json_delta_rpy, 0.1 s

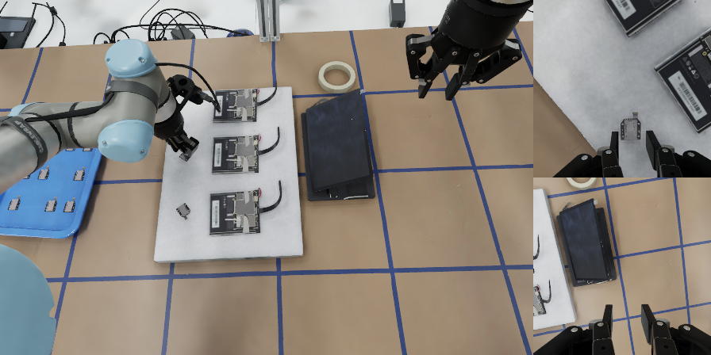R 512 -250 358, 0 -2 -100, -17 -99 2, 34. L 603 222 51, 0 -1 -100, -57 -82 1, 34. Camera 188 -11 778, 42 4 -91, -2 -100 -5

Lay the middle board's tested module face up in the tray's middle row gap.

{"left": {"position": {"x": -0.1, "y": -0.4, "z": -2.8}}}
